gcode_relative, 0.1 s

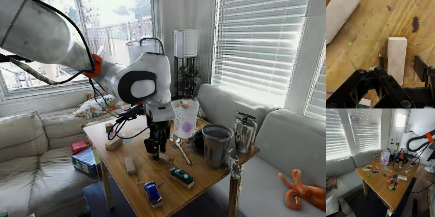R 478 -47 18, -1 1 -100, 95 30 0, 49. Camera 127 -451 416, 63 67 -39, 72 -70 -4

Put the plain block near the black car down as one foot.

G4 P0
